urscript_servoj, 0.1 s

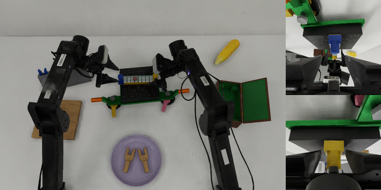R joints 18 145 139 -65 -48 -67, 486 -23 80, -2 79 -61, -100 -3 -1, 53. L joints -7 141 139 -80 52 79, 479 109 127, 0 -79 -61, 100 1 -1, 53. Camera -18 -20 885, 47 2 -88, 1 -100 -2
servoj([0.3057, 2.5293, 2.4343, -1.1337, -0.8410, -1.1621]) # right
rq_move(101) # right
servoj([-0.1135, 2.4529, 2.4334, -1.3925, 0.9039, 1.3725]) # left
rq_move(102) # left

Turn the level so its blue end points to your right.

servoj([0.3080, 2.5363, 2.4363, -1.1243, -0.8395, -1.1567]) # right
rq_move(216) # right
rq_move(100) # left
